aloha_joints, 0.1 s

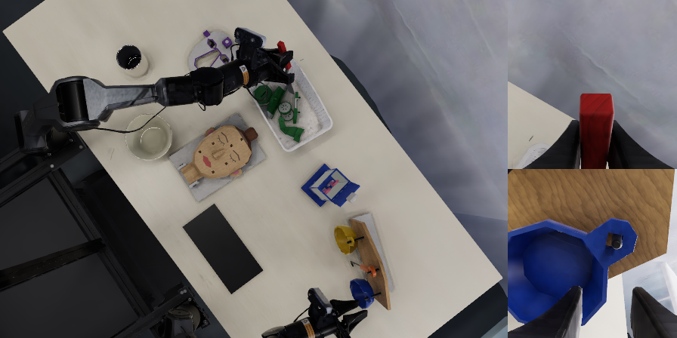R joints -41 118 -35 -24 -63 -50, 377 -532 110, 91 -33 -26, 0 -61 79, 28. L joints -23 128 -108 51 26 -98, 593 72 217, 88 -2 -48, 26 -83 50, 14. Camera 348 -131 1175, 3 3 -100, 80 -60 0
[-0.405, 2.227, -1.881, 0.890, 0.451, -1.704, 0.14, -0.717, 2.063, -0.607, -0.428, -1.108, -0.871, 0.28]

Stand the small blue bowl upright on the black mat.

[-0.405, 2.227, -1.881, 0.890, 0.451, -1.704, 0.00, -0.694, 2.089, -0.648, -0.409, -1.092, -0.853, 0.28]
